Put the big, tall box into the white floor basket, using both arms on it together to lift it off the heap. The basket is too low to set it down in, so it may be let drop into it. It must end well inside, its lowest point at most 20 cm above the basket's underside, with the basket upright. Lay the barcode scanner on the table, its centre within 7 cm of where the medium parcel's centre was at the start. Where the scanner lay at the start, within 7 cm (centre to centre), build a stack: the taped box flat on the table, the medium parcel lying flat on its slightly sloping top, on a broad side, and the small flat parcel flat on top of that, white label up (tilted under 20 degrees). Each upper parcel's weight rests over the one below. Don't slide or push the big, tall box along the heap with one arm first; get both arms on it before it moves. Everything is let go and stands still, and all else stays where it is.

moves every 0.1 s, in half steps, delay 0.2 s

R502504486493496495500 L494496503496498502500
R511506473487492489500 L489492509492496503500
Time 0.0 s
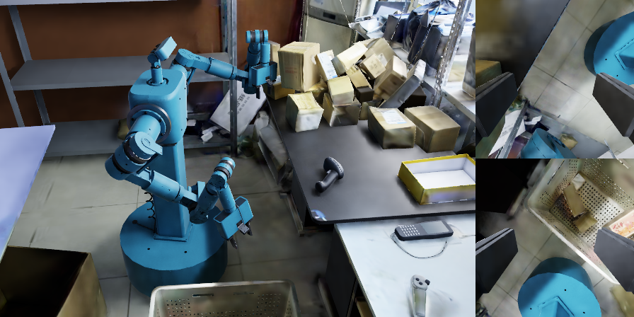C534 R509790541527596499429519432072e464781572 L538734744502600497423500436073e523718785

R513514452478488484500 L485490514490492503500e479474563
R517520436470484479500e407554424 L480488516487490506500e472468578
R515526420463480474500e366562402 L473482527483488508500
R514530406457476473500 L471480525481486508500
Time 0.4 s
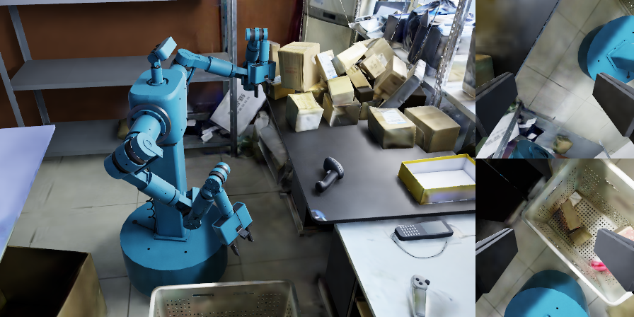C534 R511792532538592488435517426072e454787567 L535733745498600491425493434073e520716792

R512534408457478473500 L465476528477484511500
R512534410459478470500e307516409 L459474529473484511500e446496578
R509526417463474472500e307490391 L457474533473482511500e438498579
R505518417463470472500 L456474535473482513500
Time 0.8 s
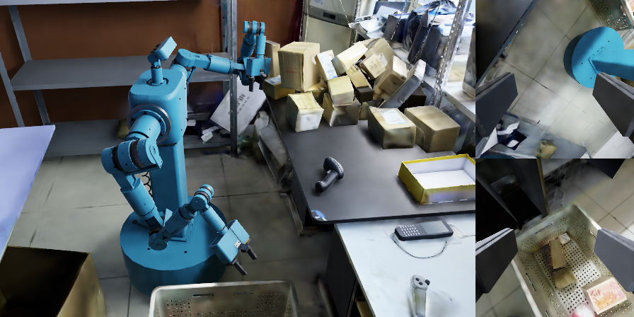C534 R516796512562572469451504413072e421796550 L527728749492596474433476430073e512715806

R501492436472466469500 L457472533473482513495
R495472454483462470500e366424378 L457472533473482513495
R492434481497456472500e385386332 L458472535473480513500
R483414506508452479500 L460472537473478511500
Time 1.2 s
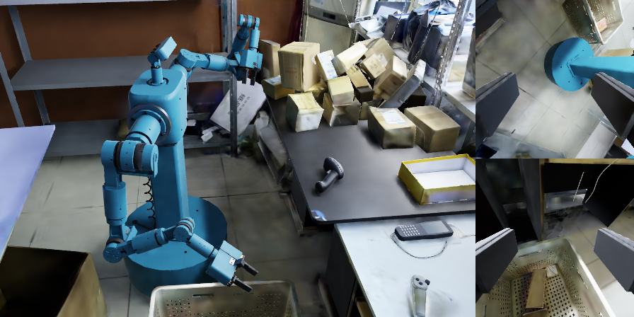C534 R519794496585545473474491404072e386788528 L517722756487588454445455430069e499716821

R481400524516456484500 L464470538477476511500
R480400540521460492500e467310343 L468468540479474512500
R482402552522462498500e493298360 L474466541481472508500
R483410560522462502500 L479466543485470508500
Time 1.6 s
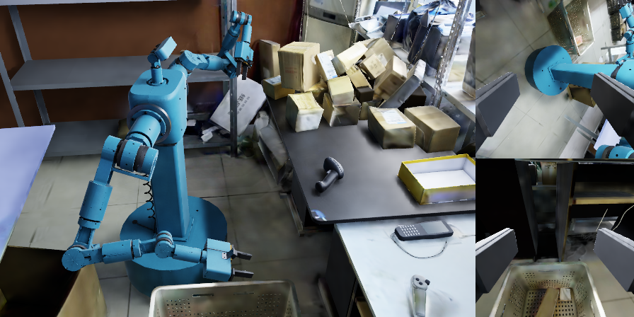C534 R516773500595530508507503400072e369758494 L508716763488576435461437433068e483719832

R490412570527466507500 L487466544489466507495
R492420577528466513500 L495466543492466505495
R500434589526470519500 L503466542498466504500
R507448598523474528500 L507464542502464504500
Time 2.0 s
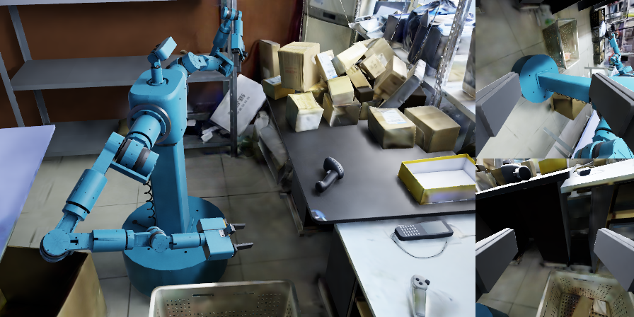C534 R513752515588526540534524409072e375715471 L504708771501567426482427434064e471721837

R516458605522476532500 L512466539506466501500
R524472608520480538500 L518468536508466501500
R527496614517484548500 L520470536512466501500
R530504611511488549500 L522470536514468500500
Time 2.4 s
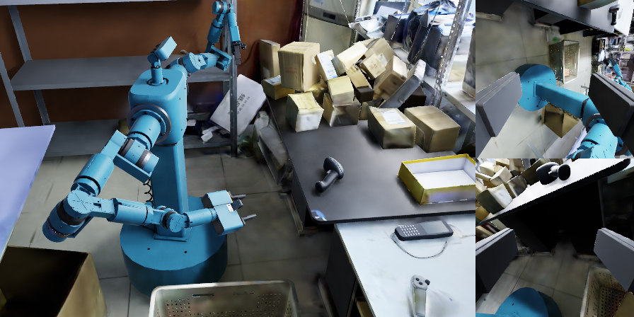C534 R516740538572533561542549424072e401677466 L506701780518570431502429429063e465715840

R535504613509490543500 L526472533514470500495
R535504613510490539500 L528474533516468502495
R534498611510492535500 L532472531516468502500
R534494611509494531500 L536472530516468500500
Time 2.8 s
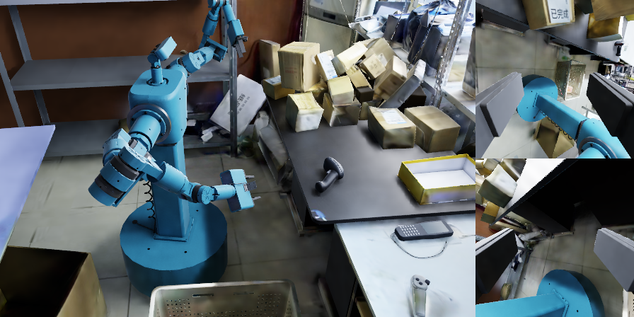C534 R522740563551548571526570434072e436651479 L512695787532576444521437426060e458703844

R532486611511494525500e595478574 L544472531514468502500
R532482611510494521500 L549470529514468502500
R534478611510496517500 L557472524510470503500
R534476611510496515500 L562474517504474502500
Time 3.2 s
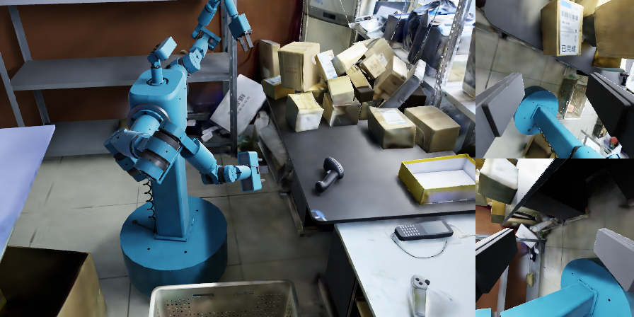C534 R528737589536552578511580441072e460643497 L521689793543582462540445426059e449684844

R530474609511496513500 L565478509500480500500
R532470609511498511500e554510554 L568482500496486500500
R532468609511500509500e550514551 L568486495490490501500
R530464609513500507500 L567488489488494499500
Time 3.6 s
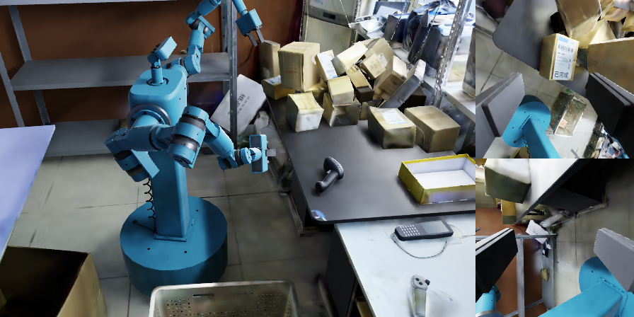C534 R535732613527549583503586449072e474642513 L536684795548583471552446434059e444665840

R530464609513500505500 L568492482486500498500
R530464607512500503500 L568494478482504498500
R530460607512500503500 L566496475480506498500
R530458607510500501500 L565498471477508496500
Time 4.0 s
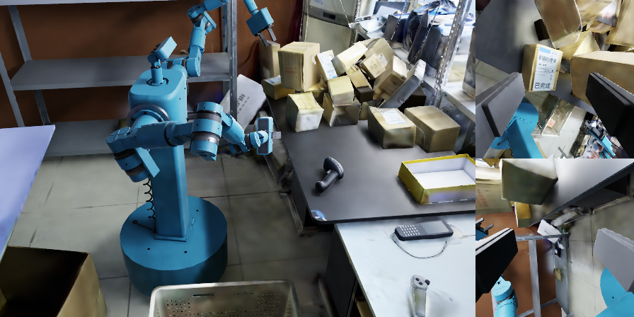C534 R541724638525542587499590457072e484644526 L551682792549579463554439442059e449656835

R530460609510500501500e537524558 L565500471475510497500
R530460607512502501500e536530556 L565502471477510496500
R530456607514502500500 L567502468477510496500
R528456610512500501500 L565500469475510497500
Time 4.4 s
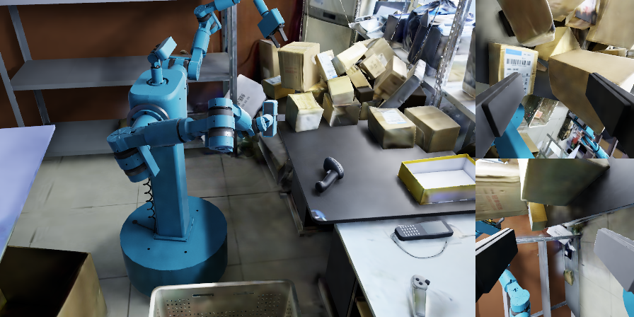C534 R547716662524535590498593464072e492648540 L565681786548569446548427450059e459655831

R528458608510500501500 L563504469477510496500
R530458607512502499500 L561502469477510496500e576534478
R530460607512502499500 L555504474480510498500e574540478
R528460608510500501500e515540583 L549506474484508498500
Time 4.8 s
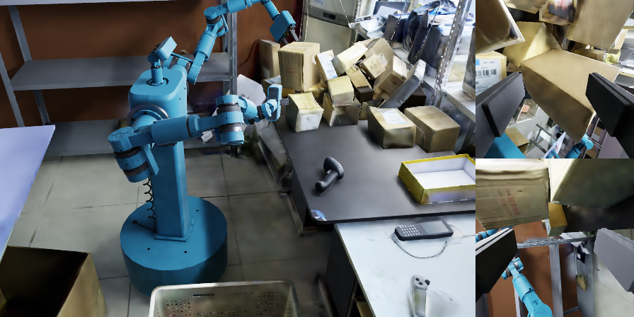C534 R552706686525527593496596473072e497653557 L579680779546555431541417461059e473657826

R524464592510500501500 L540504478486506498500
R521470578510502499500 L532502482488506499500
R517478559506502499500 L527502487492504499500
R513484541 L519500488494504499500
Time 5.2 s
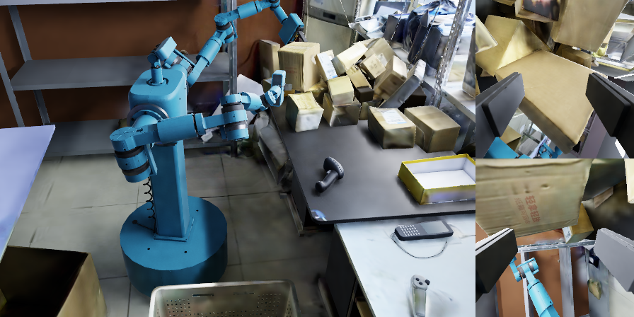C534 R558698707525520595496598481072e500660573 L589680775543545422537412470059e485664822

R510490517 L507500493
R504496502 L504502498
R506496495
R506496495
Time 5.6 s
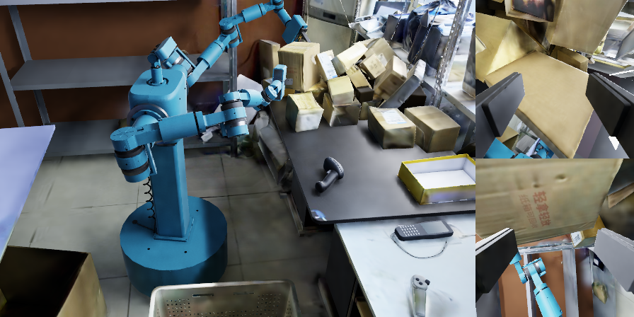C534 R559696715526518595495598483072e499663582 L592681773541542419537411473059e491668819

R506498497 L500496498
R506496497 L500496498
R506496495
R506496495
R508496495
R508496497
R506496497
R506496495
R506496495
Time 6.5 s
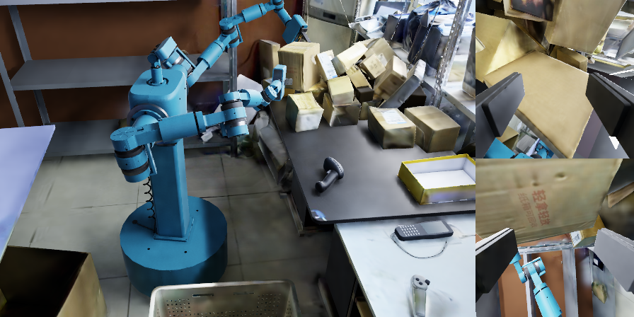C534 R559696715525518595495598482072e499663582 L592680773541542419536411473059e491668819

R506498495
R506498495
R508496497
R508496497
R506496495
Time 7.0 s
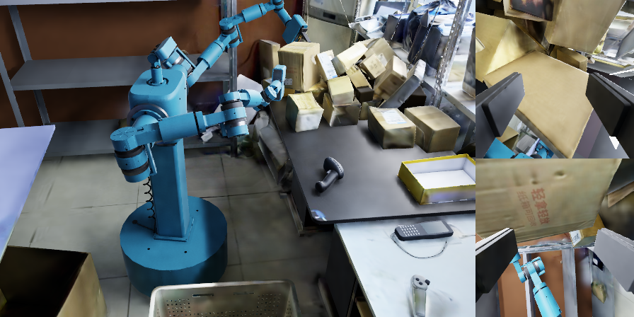C534 R559696715525518595495598482072e499663582 L592680773541542419536411473059e491668819

R506496495
R506496497
R506498497
R506498495
R506496495
R506496497
R508496495
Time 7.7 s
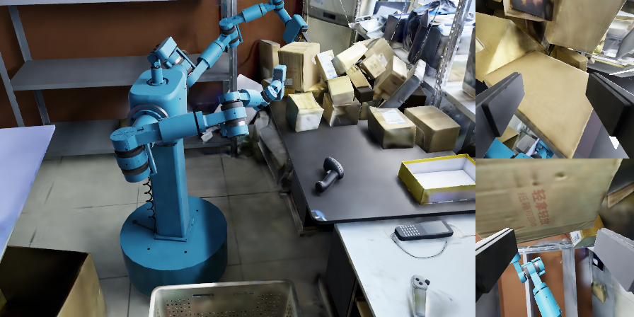C534 R559696715525518595496598482072e499663582 L592680773541542419536411473059e491668819

R511496505502504500500 L500508486
R514498515502506500500 L499516470
R515500523500506500500 L497524458
R517498526500508500500 L499528452e490532521
R515498527500508500500 L495522456e494534519
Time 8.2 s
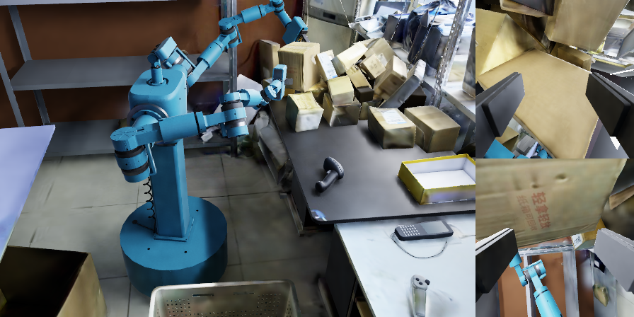C534 R560696718528518594495598483072e499664584 L592683768541542419536411472059e490669820

R515500527500508502500 L494514464
R512500521500506500500 L491508475
R510498517e487498528 L490504481
R511498509e490498521 L490500485e497526510
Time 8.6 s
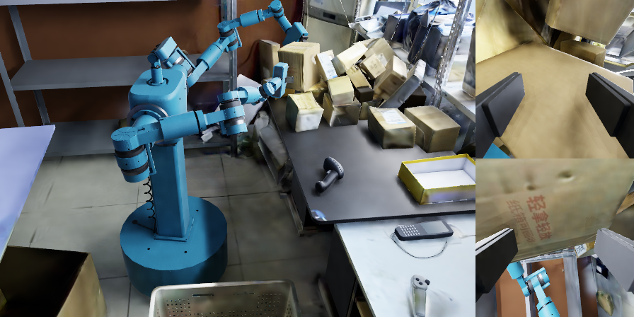C534 R563697724533519593493598483072e497666591 L591687760541542419536411472059e489674823

R508498503500502498500 L491500489e499530510
R506496501 L493500491
R506496499 L496500496
R506498497 L498498496
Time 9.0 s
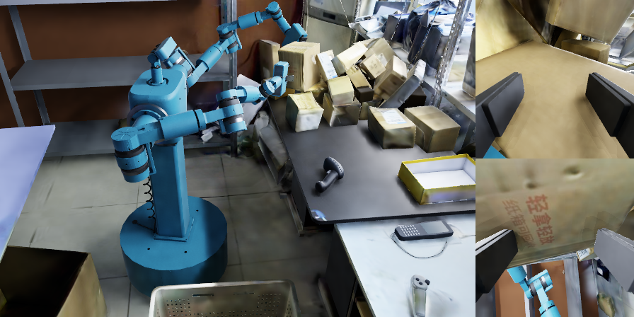C534 R564696726534518592494598483072e496667595 L591687759543542420535411472059e488677825

R506498495 L497498494
R506498495 L497500494
R506498497 L498500496
R506496497 L496498496
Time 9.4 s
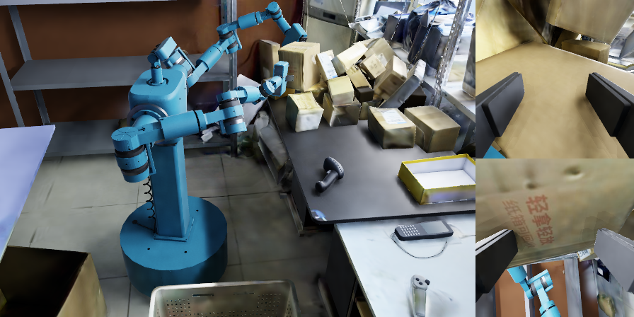C534 R564696726534518592494598483072e496667594 L591687759543542420535411472059e488677825

R506496495 L497498494
R506496495 L497500494
R499490492 L489492489
R493484487 L482484486
R488478481 L478480482
R483476478 L476478479
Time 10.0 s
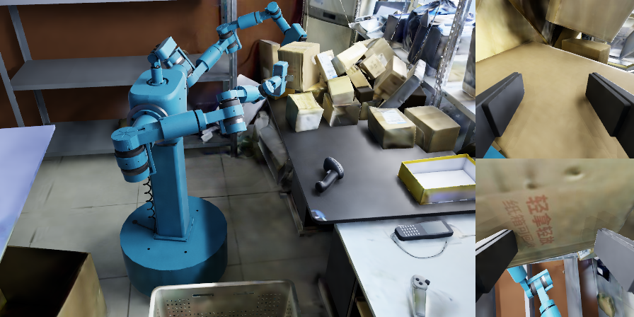C534 R563696725534518592494598483072e496665593 L590687758543542420535411472059e487677826

R479478474 L469478475e487510511
R475478473 L463480474e485512514
R466478468 L456480469496502502500
R460476464 L450478463
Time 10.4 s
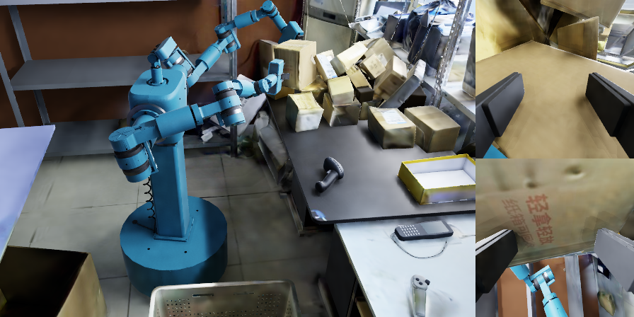C534 R557692721533518593494598483072e492655590 L584683754543542420536411472059e484677828

R465478456 L451480457496504504500
R470480449502500498500 L455482453496506504500
R481480434502496500500e508476423 L461484440494504505500
R487484421500494500500e523490399 L466486429492504505500
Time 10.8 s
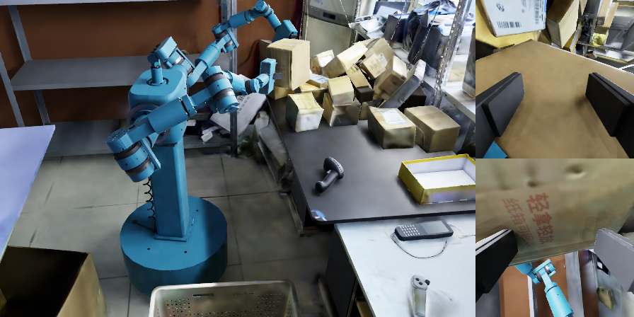C534 R547688714533518593494598483072e485643585 L575679746540542418535411472059e480678830

R497482404502494502500 L468490415493504507500
R498486394502492502500 L470490407493504509500
R504488389502492500500 L469490403491506509500
R504490387502492500500 L471492401491506507500
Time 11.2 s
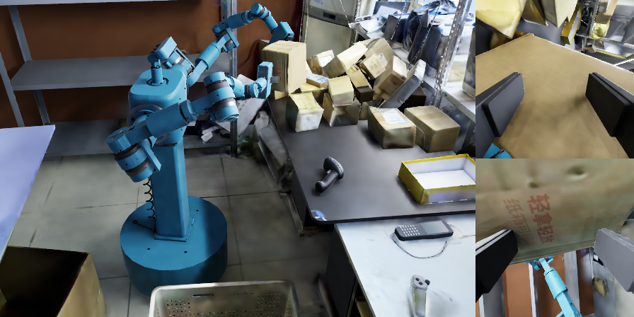C534 R542686696526518595495598483072e488641564 L568677730537539416537411475059e481676829

R504492387502492502500 L471496399493504507500
R504496387502492502500 L471498399493506507500
R506502387502492502500e469492421 L473502398491508509500
R506506387500492500500e464486433 L474506396491506509500
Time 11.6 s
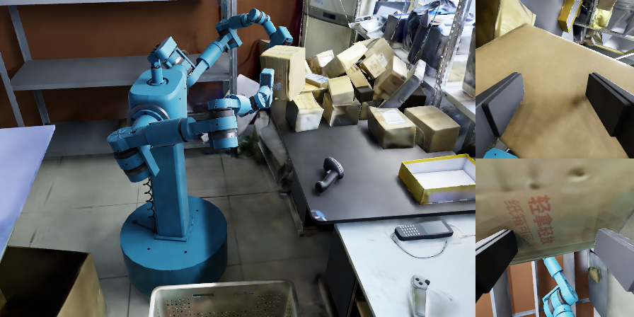C534 R540684673518517597496599484072e491647537 L563675708532535412539411478059e487671824

R507512384500494500500 L476512394491506507500
R507516383500492500500 L476516392491508507500
R507520381500492500500 L478522390493508509500
R507524381500494500500 L478524388493508509500
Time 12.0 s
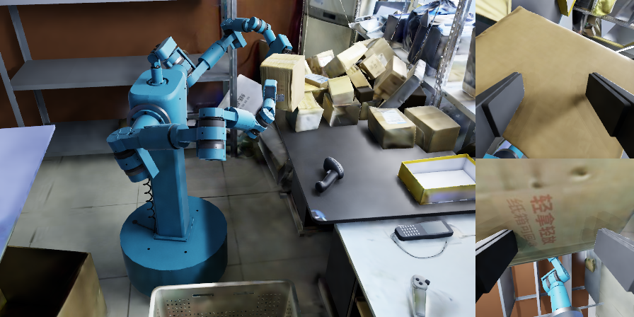C534 R540685649510516598498599484072e484647521 L559677686526530408541410482059e495668815

R507530384500494502500 L480528390491508507500e559514433
R507532384500492502500 L482532389491510507500e561526429
R505534385500492500500 L480534388491510507500
R503536385500494500500 L482534387493508507500
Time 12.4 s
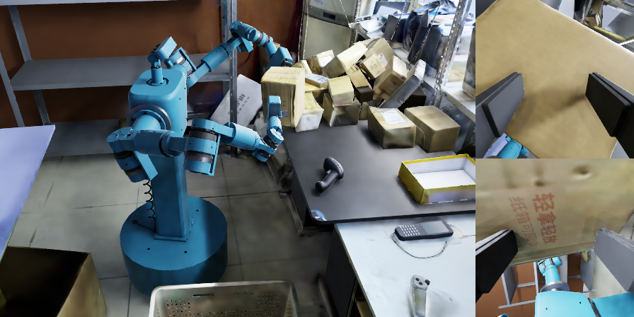C534 R539691624503515599499599485072e479650509 L556683662520525405543411485059e506668801

R500536387500494502500 L478536390493508507500
R498538388500494502500 L476536390492508505500
R496540388 L474538390492508505500
R494542390500498502500 L470540391492506505500
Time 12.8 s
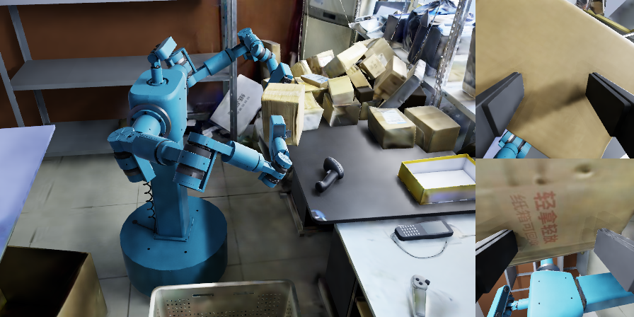C534 R539699600496515599500599485072e476656500 L552690639514520403544411487059e517672783

R488544391 L466542393492504505500
R486544393500498502500 L464542393494504505500
R482546393 L462544394494504503500
R480548396 L462546396494504503500
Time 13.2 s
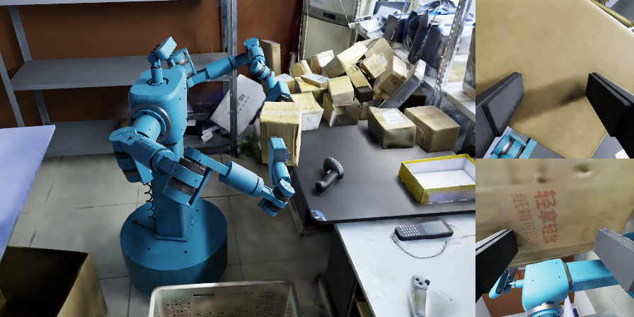C534 R536708576493515599500599485072e473664492 L546699615509515402545411490059e524679763

R477548398 L458548396496504504500
R475550400 L457546398496502502500
R471552401 L455548400496500502500
R469552401500504502500 L453550401496500502500
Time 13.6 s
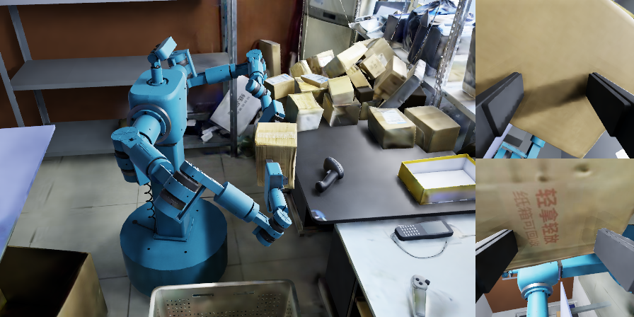C534 R531718554493514599500599485072e470672485 L539710593507512401546412493059e526686742

R469552403e479544470 L451550401496500500500
R469554403498504502500 L451550403496500500500
R472550411 L456544410496502502500
R473544418500504502500 L459540416
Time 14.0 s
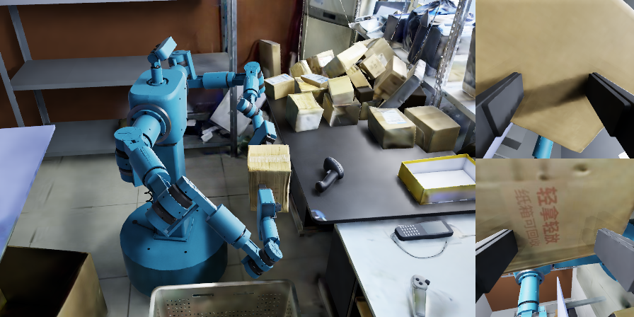C534 R524729533494514599499599485072e467681479 L529721572508509401547412495059e522694721

R479538436 L468532433496500500500
R484530447 L472526447
R488522461 L479518460e476522460
R500500500 L500500500
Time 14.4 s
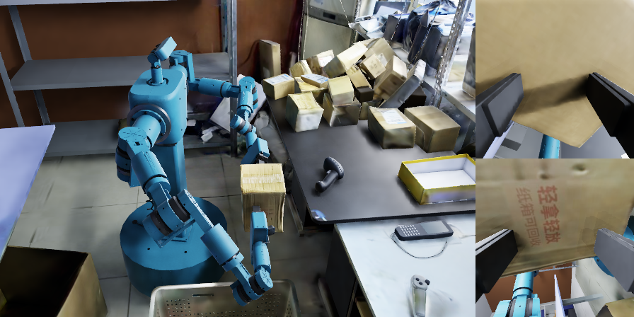C534 R519738517496514599498599486072e466690477 L522729557507507401547412497059e516705706

R500500500 L500500500
R496502482 L498504500
R499500476 L496504515
R503492494 L504496520
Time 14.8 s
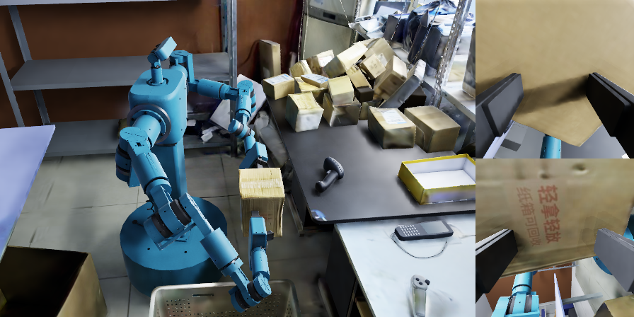C534 R518740514496514599497599485072e467693477 L521731554507507400547412497059e514707703

R502494502 L503496512e507490509
R500494498 L502498504
R500496498
hold
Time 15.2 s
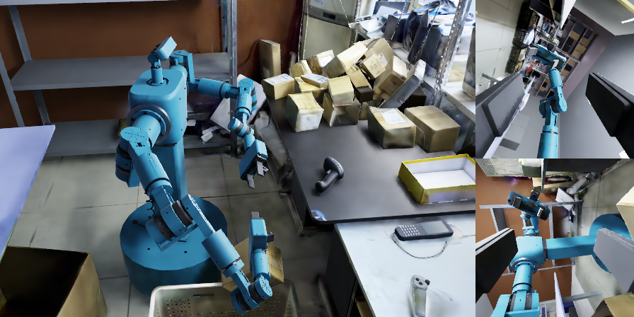C534 R518740514495514599497599485072e468694478 L521729556507505400547412499059e516706705

R500498496
R500498496
R500496496
R500496496
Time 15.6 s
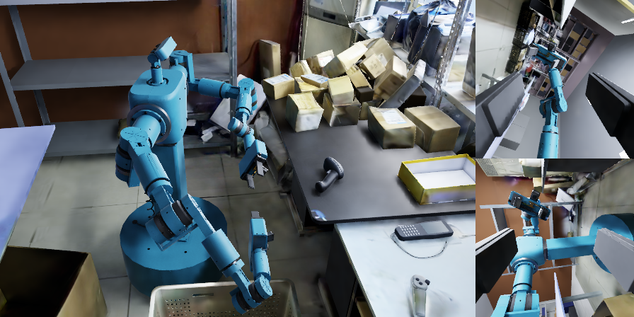C534 R518740514495514599497599485072e468694478 L521729556507505400547412499059e516705705

R500498496
R500498496
R500498496
hold
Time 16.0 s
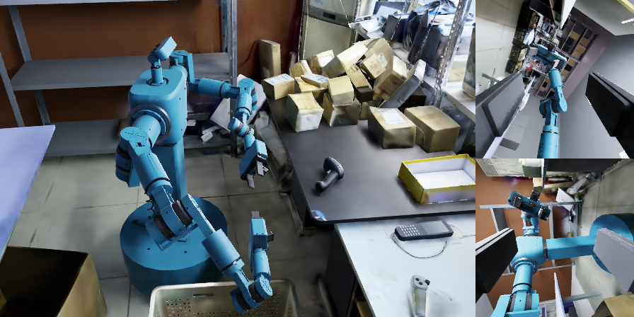C534 R518740514495514599497599485072e468694478 L521729556507505400547412499059e516705705

hold
R500496498
R506496503498498496500 L510496515504502502500
R511496509493498493500 L519492530506502501500
R518496514489496489500 L536484554510502503500
R522492518486494485500 L546480573515504506500
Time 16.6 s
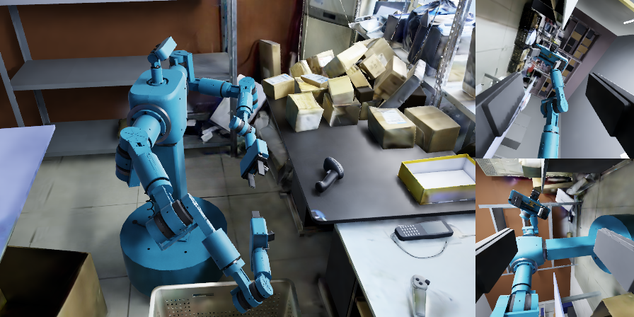C534 R519739514495516599499599484072e468693478 L523729559506508401547412496059e517703708

R529488525482494482500 L558470588517506506500
R533486529479492478500 L565468599519506506500
R542482534477490474495 L564464606519504504500
R548480537475490473495 L554462609517504504500
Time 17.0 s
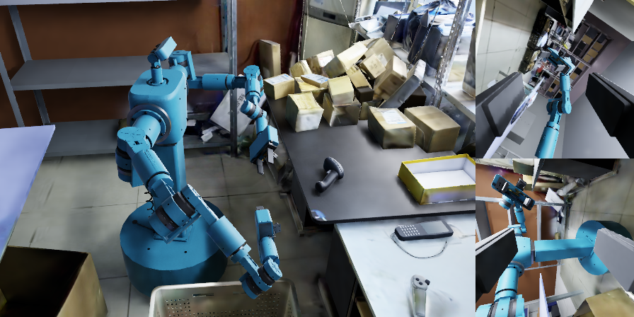C534 R525738519494529595512595472072e469686480 L532725576501521402551416483059e523695723

R553478538477488470500 L548460611516504502500
R555476540479488470500 L541462612516504500500
R559476542479490470500 L535460613512504501500
R561476542479488470500 L529458616512504499500
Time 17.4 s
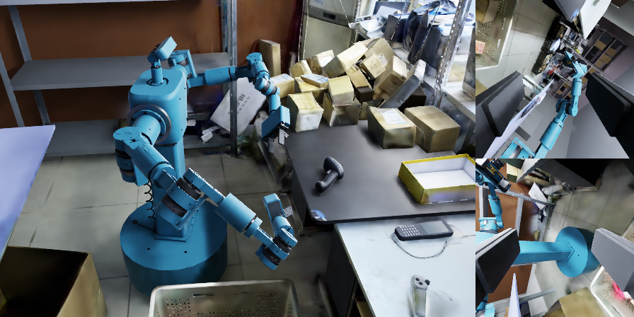C534 R536735527495547588534584457068e472675486 L543718599497534406553421469059e526686743

R563476543479490470494 L525458616512502497500
R565476545481492470494 L521458616512502497500
R563478545481492470500 L517460617512502497500
R563482545481492472500 L515460615510502497500
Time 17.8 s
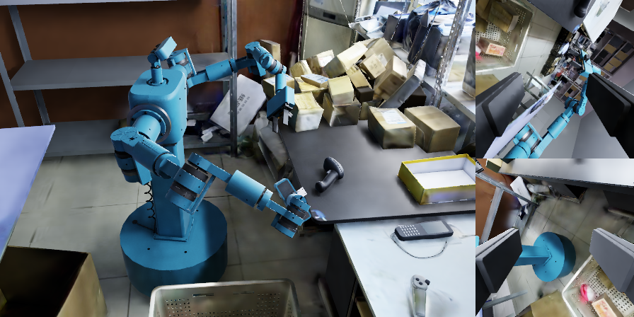C534 R550730536502562579555565448063e476667493 L548710625494544410552424460059e524680762

R566484547481494472500 L513460617510502497500
R566486547481496472500 L511460618510502497500
R562488550479496474495 L509462618510502495505
R562492552477498474495 L505464618508500495505
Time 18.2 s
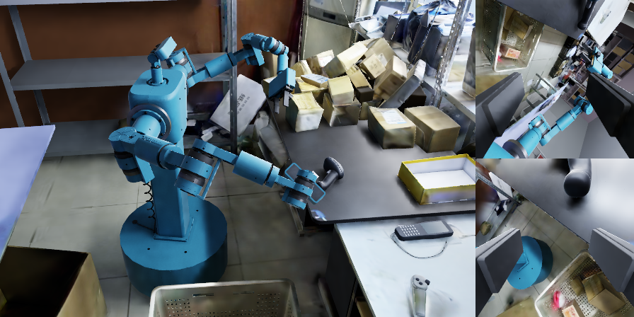C534 R565727545513572569570542442062e480660501 L550702650492552415549428452059e519674780

R556496548479500478500 L505464618506498495500
R549498543482500482500 L505468620508498495500
R540498534484500484500 L503470620508498495500
R531498529487500487500 L501472621506498495500
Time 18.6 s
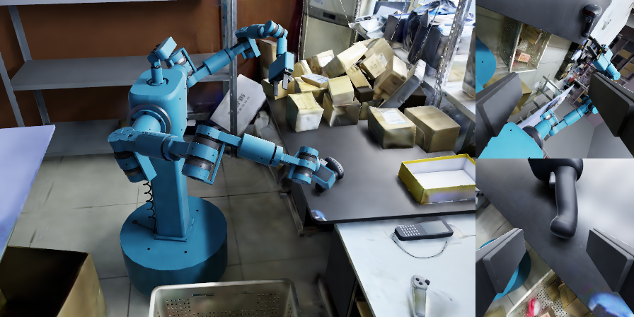C534 R578726556527578556576519438058e482654509 L551695677494557418547430447063e512672795

R524498521491500491500 L501474621506496495500
R516500516493500493500 L501476621506496497500
R507500507 L501480621506496497500
L503482620506494495500
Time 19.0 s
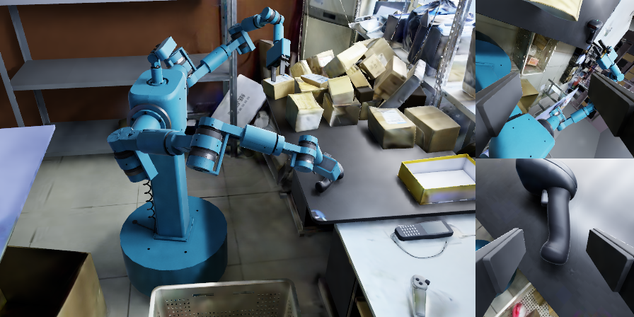C534 R584726561534580549577506436058e484651515 L550690703496562422546432443063e502672809

L505488622506494497505
L505492622506492499505
L507498622504490500500
L509504622504490500500
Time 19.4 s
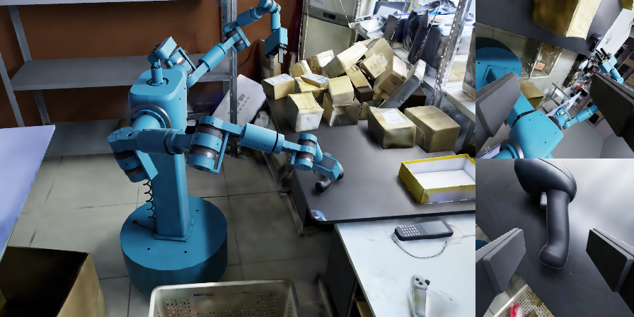C534 R585726562535580548577505436058e484651516 L551687730500566425547433442067e494673818

L513514619504486502500e461500530
L515522617504484504500e465500526
L521536616505482506500
L528546608505480508500
